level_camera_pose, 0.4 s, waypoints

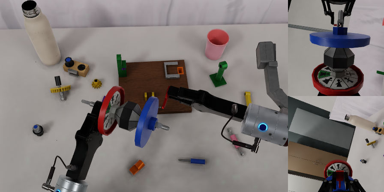R 55 509 310, -93 6 37, 18 94 29, 15. L -87 543 289, 32 -33 89, 18 94 29, 20. Camera 774, 0 86 51, 100 0 0
R514627327407506537518594529015 L478636322532467589518594529020

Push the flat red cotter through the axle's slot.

R512629323407506537518594529000 L478636322532467589518594529000
